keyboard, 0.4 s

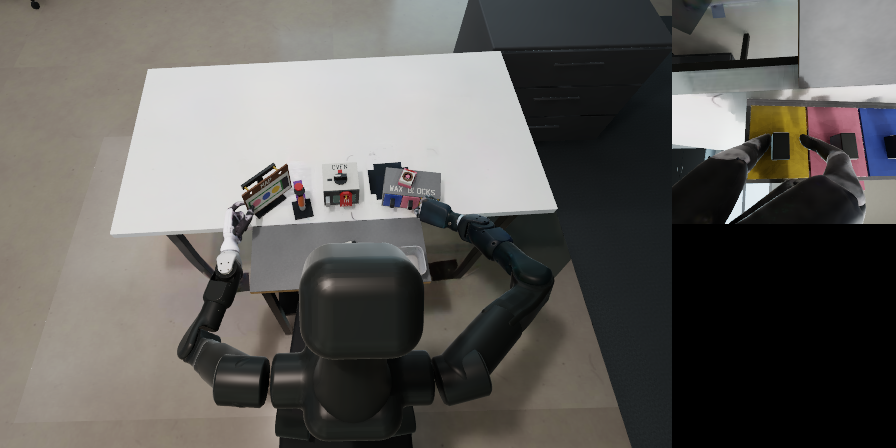R 279 1129 651, 2 64 77, -100 -1 3, 26, tips 1 94 167, 0 141 179, -12 94 122, -29 102 125, -45 106 121. L -279 1062 626, 78 -17 61, -61 1 79, 4, tips -2 112 155, -2 147 159, 11 110 106, 31 106 108, 49 108 108. Camera 1174, -1 89 46, 100 1 0

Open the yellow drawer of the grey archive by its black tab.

R> z6 L> a9 r1 w10 x4
